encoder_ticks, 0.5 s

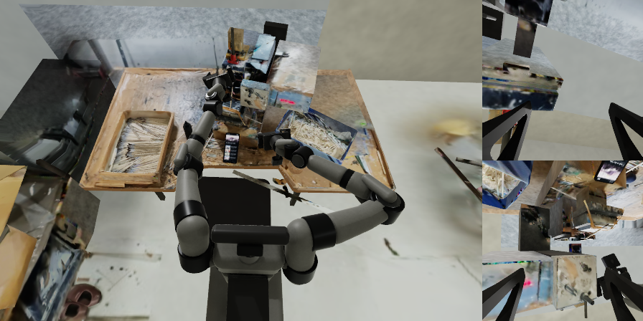R joints -71 65 -69 -127 -83 -13 -40, 504 -93 328, 84 19 -51, -22 98 1, 89. L joints -64 9 -32 -48 -111 -2 -25, 788 139 418, 99 9 -11, -12 94 -31, 89. Camera -154 13 1192, 52 2 -86, 2 -100 -1
1241,2787,1260,603,1099,1906,1597,89,1325,2150,1685,1500,785,2028,1764,89

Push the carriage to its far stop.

1242,2759,1262,620,1098,1903,1592,82,1330,2198,1642,1435,831,2036,1731,90
